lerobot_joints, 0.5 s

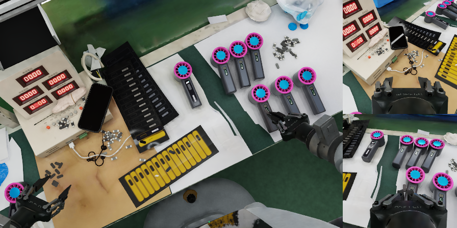R joints -15 -6 -89 135 65 4 32, 277 -284 84, 65 17 -74, 27 -96 1, 8. L joints 57 25 37 -120 -67 -12 15, 307 342 145, 47 -47 -74, -71 -71 0, 61. Camera 173 73 1010, 22 -9 -97, -37 -93 0
{"right_j1.pos": -14.6, "right_j2.pos": -5.9, "right_j3.pos": -88.9, "right_j4.pos": 134.7, "right_j5.pos": 64.5, "right_j6.pos": 4.5, "right_j7.pos": 31.7, "right_grip.pos": 7, "left_j1.pos": 57.3, "left_j2.pos": 25.2, "left_j3.pos": 36.5, "left_j4.pos": -120.3, "left_j5.pos": -66.6, "left_j6.pos": -12.2, "left_j7.pos": 15.2, "left_grip.pos": 60}

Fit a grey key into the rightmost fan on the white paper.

{"right_j1.pos": -23.2, "right_j2.pos": -14.8, "right_j3.pos": -85.2, "right_j4.pos": 125.5, "right_j5.pos": 72.5, "right_j6.pos": 20.0, "right_j7.pos": 23.4, "right_grip.pos": 5, "left_j1.pos": 57.3, "left_j2.pos": 25.2, "left_j3.pos": 36.5, "left_j4.pos": -120.3, "left_j5.pos": -66.6, "left_j6.pos": -12.2, "left_j7.pos": 15.2, "left_grip.pos": 60}
